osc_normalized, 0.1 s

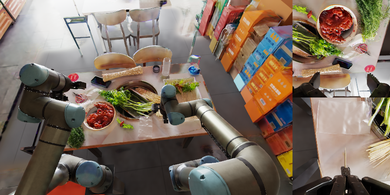R 322 -113 119, 0 0 -100, 100 -5 0, 2. L 376 368 427, 50 1 -87, 0 100 1, 88. Camera -142 2 1067, 56 0 -83, -4 -100 -3

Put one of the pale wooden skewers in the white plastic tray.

[0.038, -0.081, 0.006, -0.015, -0.010, 0.165, 1.00, 0.000, 0.000, 0.000, 0.000, 0.000, 0.000, -1.00]
